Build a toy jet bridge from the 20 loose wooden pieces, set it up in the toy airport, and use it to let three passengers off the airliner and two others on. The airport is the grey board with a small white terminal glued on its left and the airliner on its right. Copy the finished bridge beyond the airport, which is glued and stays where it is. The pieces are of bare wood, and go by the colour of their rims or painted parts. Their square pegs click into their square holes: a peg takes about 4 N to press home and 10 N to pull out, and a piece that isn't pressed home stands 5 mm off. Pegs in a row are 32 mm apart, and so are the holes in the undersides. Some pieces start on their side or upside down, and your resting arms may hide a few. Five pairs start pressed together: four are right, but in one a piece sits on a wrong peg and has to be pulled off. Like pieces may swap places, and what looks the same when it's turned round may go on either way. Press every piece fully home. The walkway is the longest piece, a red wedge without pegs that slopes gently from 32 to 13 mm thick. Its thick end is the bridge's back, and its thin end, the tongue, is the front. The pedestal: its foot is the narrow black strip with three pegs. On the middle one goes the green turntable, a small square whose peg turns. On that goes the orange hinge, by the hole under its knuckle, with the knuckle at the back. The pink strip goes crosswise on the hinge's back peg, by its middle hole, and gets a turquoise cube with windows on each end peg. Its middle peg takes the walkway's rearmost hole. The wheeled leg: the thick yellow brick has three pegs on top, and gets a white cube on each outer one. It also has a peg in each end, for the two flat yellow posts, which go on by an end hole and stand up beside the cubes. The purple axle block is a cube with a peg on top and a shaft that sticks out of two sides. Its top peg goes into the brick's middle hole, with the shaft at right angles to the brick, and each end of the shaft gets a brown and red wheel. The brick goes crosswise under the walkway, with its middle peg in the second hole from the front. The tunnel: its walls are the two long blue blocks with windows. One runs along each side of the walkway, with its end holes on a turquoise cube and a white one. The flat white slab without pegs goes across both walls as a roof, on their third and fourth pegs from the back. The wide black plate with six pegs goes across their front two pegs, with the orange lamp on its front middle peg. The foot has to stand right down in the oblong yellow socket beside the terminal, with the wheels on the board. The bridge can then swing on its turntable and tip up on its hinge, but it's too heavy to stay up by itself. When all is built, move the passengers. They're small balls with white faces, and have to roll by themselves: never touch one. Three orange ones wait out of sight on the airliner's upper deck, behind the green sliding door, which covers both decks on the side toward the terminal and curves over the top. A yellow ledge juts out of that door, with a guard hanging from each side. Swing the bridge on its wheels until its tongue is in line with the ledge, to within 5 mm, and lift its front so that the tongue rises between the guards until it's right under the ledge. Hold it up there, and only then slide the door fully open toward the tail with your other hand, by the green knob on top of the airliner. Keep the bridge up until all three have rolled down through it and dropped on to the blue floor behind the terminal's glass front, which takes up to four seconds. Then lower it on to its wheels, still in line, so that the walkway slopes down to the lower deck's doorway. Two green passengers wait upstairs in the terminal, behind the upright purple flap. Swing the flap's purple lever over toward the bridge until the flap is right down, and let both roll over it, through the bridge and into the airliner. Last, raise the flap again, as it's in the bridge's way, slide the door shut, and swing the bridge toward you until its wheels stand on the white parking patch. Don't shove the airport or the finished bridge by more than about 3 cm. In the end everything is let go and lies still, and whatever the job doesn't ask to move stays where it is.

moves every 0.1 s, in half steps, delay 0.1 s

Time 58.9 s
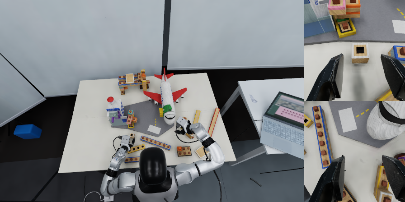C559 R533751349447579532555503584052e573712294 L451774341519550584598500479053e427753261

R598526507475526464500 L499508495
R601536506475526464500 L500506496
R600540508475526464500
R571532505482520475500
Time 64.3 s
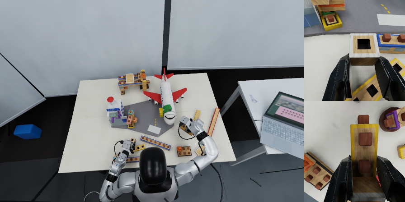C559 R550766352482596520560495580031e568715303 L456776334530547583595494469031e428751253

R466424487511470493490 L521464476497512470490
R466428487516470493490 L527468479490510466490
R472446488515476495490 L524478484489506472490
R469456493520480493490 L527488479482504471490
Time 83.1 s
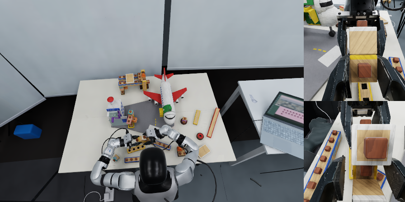C559 R473762331414546476473499596051e550740313 L472757331593526526527499404031e417737274

R502504504
R517480507
R531458511499502497500
R546428513500506500500
R549412511498508503500
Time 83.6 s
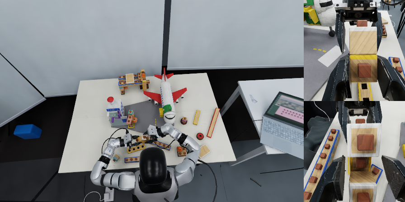C559 R477758333415547478475500597051e552737313 L472757331593526526527499404031e417737274

R544430517496520507500
R532452521495532509500
R525470524496540511521
R528476528497544510521
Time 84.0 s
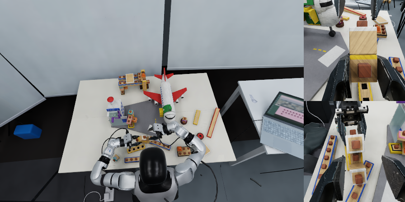C559 R484748336411545489488501599055e558733311 L472757331593526526527500404031e417737274

R532480528497544510512
R537486529495544509500
R540490531495544509500
R540492531494544506500
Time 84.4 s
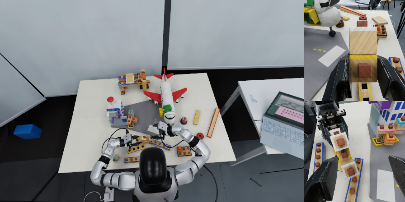C559 R490746341409541512515504599071e564733305 L472757331593526526527500404031e417737274

R544496531494546506500
R546500528494546506500
R551504528495546504500
R551502528495544504500
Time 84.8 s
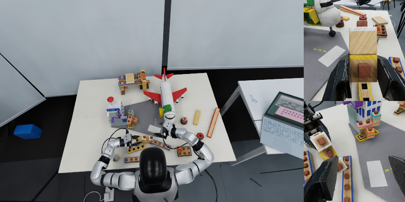C559 R498747346415539535541508591071e568734299 L472757331593526526527500404031e417737274

R555504525494544503500
R556506524492544502500
R559508521493546500500e508514470
R560512520493546500500e506514471
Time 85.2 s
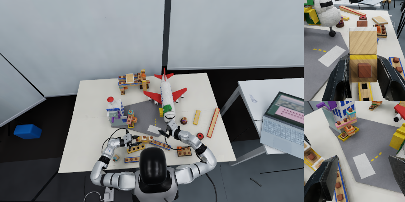C559 R507748351427540556564512576071e570735293 L472757331593526526527500404031e417737274

R561514518492544502500
R563514516491544499500
R566514514491544499500
R566516511490544501500
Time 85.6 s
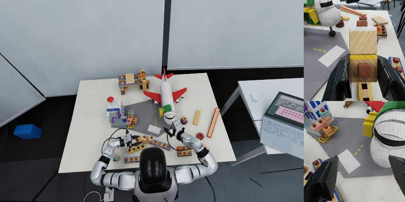C559 R518751354445543571582515555071e571738289 L472757331593526526527500404031e417737274

R568520508490546501500
R566520506490546501500
R569520501489544498500
R570522500488544497500
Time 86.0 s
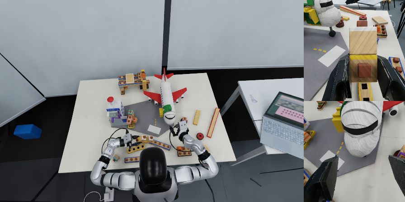C559 R529754356466548581594517530071e572739285 L472757331593526526527500404031e417737274

R572524496488544497500
R570524492488544497500
R572526489486544496500
R573526487486544496500
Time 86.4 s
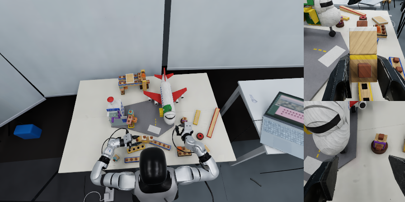C559 R541758355488554583599516503071e572740282 L472757331593526526527500404031e417737274

R575530484486546496500
R576532482484546495500e493518489
R575534479484546495500
R574536477482544494500
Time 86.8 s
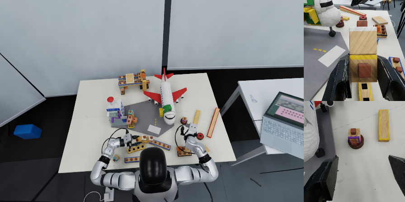C559 R553762353511560579596514476071e572742280 L472757331593526526527500404031e417737274

R575538472482544494500
R574540469482544494500
R551530477489530496500
R545528475489526496500
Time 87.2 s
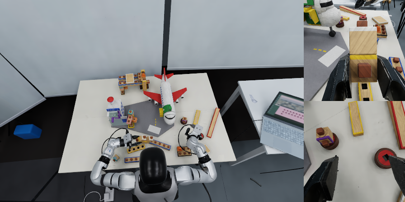C559 R564767350530566569588509453071e570744279 L472757331593526526527500404031e417737274

R543530474487526495500
R543530474487526495500e489518496
R533524480490520494500e489516496
R527522486492512493500
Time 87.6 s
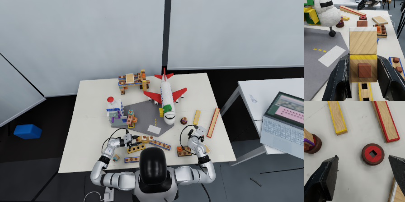C559 R569771347539570560580506440071e569746278 L472757331593526526527500404031e417737274

R526518492495510492500
R521522492496508495500
R517522491495506497500
R514520492495504497500
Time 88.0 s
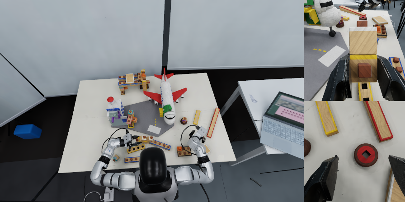C559 R573773346544570556576503436071e568747278 L472757331593526526527500404031e417737274

R514522492493506496500
R514522492496506495500
R510516494496504495500
R509510493
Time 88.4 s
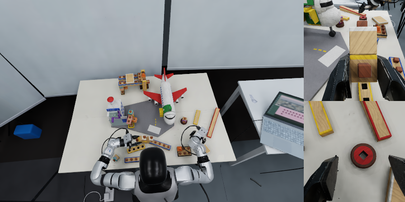C559 R575776346546570554574502433071e567748278 L472757331593526526527500404031e417737274

R504508493e495508497
R504506493e495508497
R506504494
R508500495
